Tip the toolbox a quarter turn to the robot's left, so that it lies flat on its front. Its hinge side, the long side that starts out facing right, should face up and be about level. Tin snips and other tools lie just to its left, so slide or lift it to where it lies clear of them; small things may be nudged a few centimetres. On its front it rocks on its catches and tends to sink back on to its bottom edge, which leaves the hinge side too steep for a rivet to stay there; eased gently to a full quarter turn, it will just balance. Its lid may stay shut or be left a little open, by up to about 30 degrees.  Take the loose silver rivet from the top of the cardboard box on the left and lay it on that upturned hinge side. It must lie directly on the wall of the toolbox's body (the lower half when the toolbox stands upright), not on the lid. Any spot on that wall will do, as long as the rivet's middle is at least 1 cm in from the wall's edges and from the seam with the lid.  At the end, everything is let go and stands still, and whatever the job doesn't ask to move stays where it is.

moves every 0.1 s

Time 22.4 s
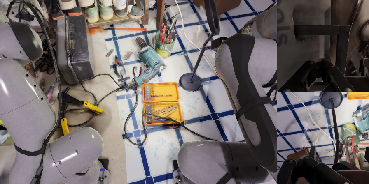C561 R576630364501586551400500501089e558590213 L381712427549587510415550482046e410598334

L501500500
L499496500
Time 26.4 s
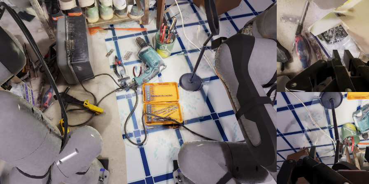C561 R576630364501586551400501501088e558590213 L351692364505600497403506523016e425568297

L503507482504508505500
L504500494504506503500
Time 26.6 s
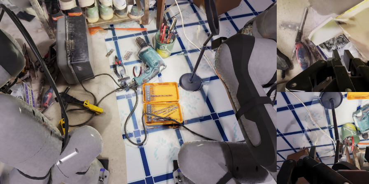C561 R576630364501586551400501501088e558590213 L351694359502600497404503527017e426567295

L502498499503504503500
L501498500503504503500
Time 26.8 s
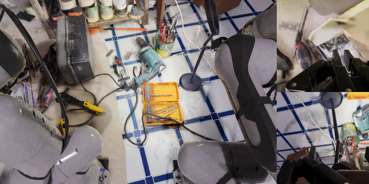C561 R576630364501586551400501501088e558590213 L351694359502600498404502528017e426567294

L502498500503503502500
L503499499502503501500
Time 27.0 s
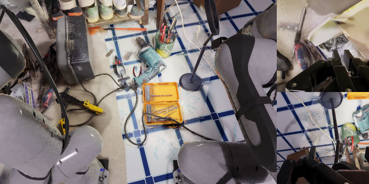C561 R576630364501586551400501501088e558590213 L351694359501600499404501529017e427566294

L503498499
hold
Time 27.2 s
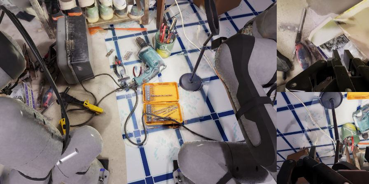C561 R576630364501586551400501501088e558590213 L351694359500600499405500530017e427566293

hold
hold
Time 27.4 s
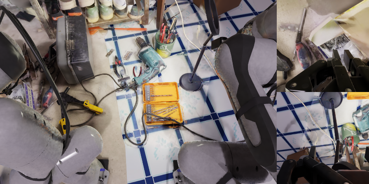C561 R576630364501586551400501501088e558590213 L352693359500600500405500531017e428566292

hold
L499501501
L499501501
L500512501
L501522500
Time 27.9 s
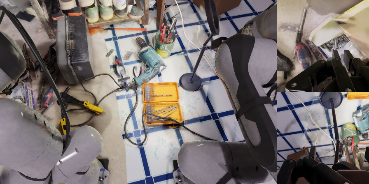C561 R576630364501586551400501501088e558590213 L352694359500600500405500531017e427566293

L501532500
L501539501
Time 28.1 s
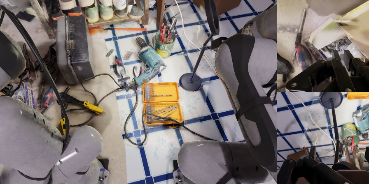C561 R576630364501586551400501501088e558590213 L352698358500600500405500531017e427566294

L500538502
L499534503
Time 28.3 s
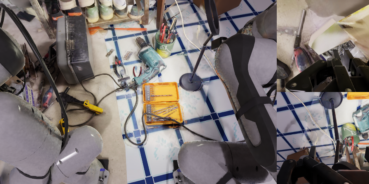C561 R576630364501586551400501501088e558590213 L352703358499600499405500531017e425568297

L499527504
L499521504
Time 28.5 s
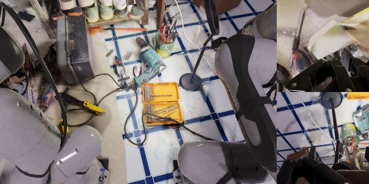C561 R576630364501586551400501501088e558590213 L352707358500600499405500531017e423569299

L499514504
L499510504
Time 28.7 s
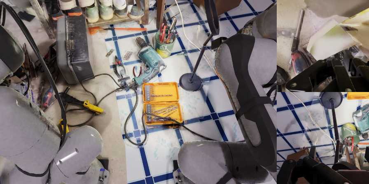C561 R576630364501586551400501501088e558590213 L352708358500600499405500531017e423569300

L499506504501499499483
L499504504501499499483
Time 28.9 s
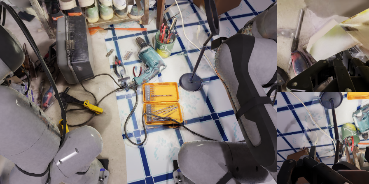C561 R576630364501586551400501501088e558590213 L352709358500600499405500531008e422569300

L499504504501499499487
L499504504
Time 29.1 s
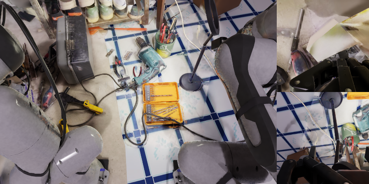C561 R576630364501586551400501501088e558590213 L352709358500600499405500531002e422569300

L499504503
L498503502
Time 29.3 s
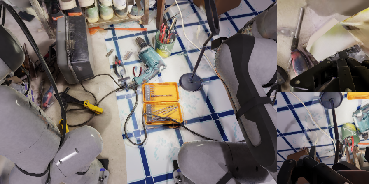C561 R576630364501586551400501501088e558590213 L353709358500600500405500531002e422569301

L498502502
L498502502
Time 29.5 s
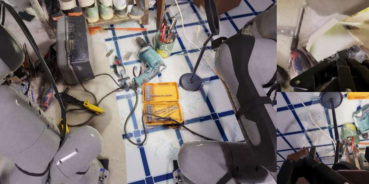C561 R576630364501586551400501501088e558590213 L352709358500600500405500530002e422569301

L498502501
L499502500
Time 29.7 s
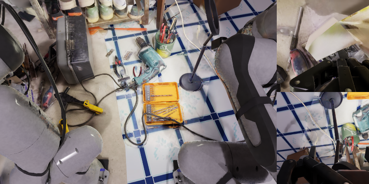C561 R576630364501586551400501501088e558590213 L352709359500600500405500530002e422570301

L499502500
L500497501
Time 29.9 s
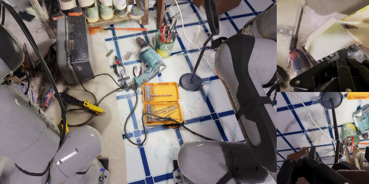C561 R576630364501586551400501501088e558590213 L352709359500600500405500530002e422570301

L501493503
L503478507
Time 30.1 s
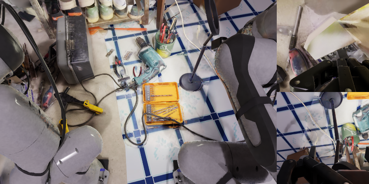C561 R576630364501586551400501501088e558590213 L352709360500600500405500531002e422570301

L505464511
L508450513
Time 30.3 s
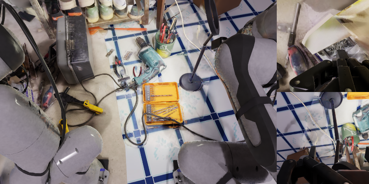C561 R576630364501586551400501501088e558590213 L351706362500600501405500531002e422569301

L510439513
L511449506
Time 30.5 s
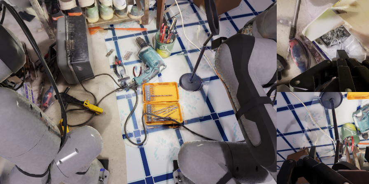C561 R576630364501586551400501501088e558590213 L351700365501600502405500532002e424568299

L510463499
L509479493498498500498
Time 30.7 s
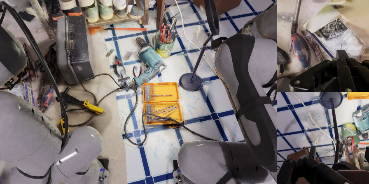C561 R576630364501586551400501501088e558590213 L352695367500600502405500532002e426567297

L508488491497498500498
L507491491497498500498
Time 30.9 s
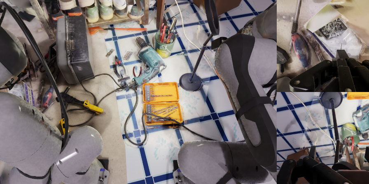C561 R576630364501586551400501501088e558590213 L352695367501600503405500532002e426567296

L507491491497498500498
L506491493498498501498
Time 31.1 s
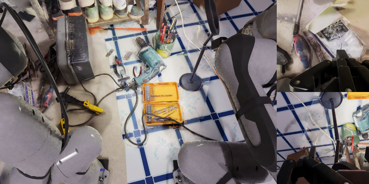C561 R576630364501586551400501501088e558590213 L353694366501600501405500531002e426567296

L505492494
L504495495
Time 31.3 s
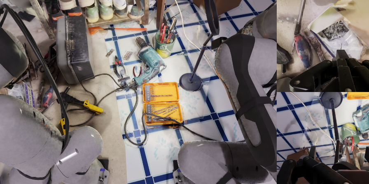C561 R576630364501586551400501501088e558590213 L353693365500600500405500531002e427567295

L503498496
L501500497
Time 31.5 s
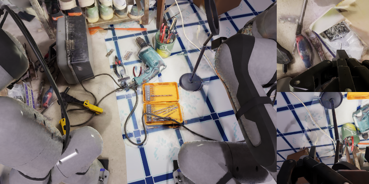C561 R576630364501586551400501501088e558590213 L354692364500600500405500530002e428566294

hold
L499502501
